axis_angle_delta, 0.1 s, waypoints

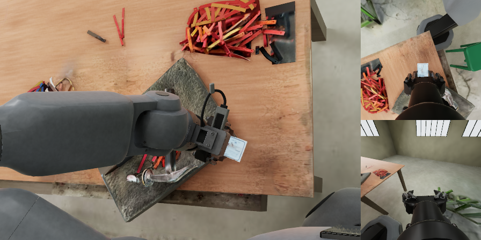R 297 -458 254, 76 28 -59, 37 -93 2, 90. L 249 289 56, -1 -1 -100, -94 33 1, 48. Camera 145 -39 874, 18 48 -86, 5 -88 -47

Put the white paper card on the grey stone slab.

left position: 4.0 3.1 0.1; rotation: 0.02 -0.02 1.00 17.3; gripper: 4.3
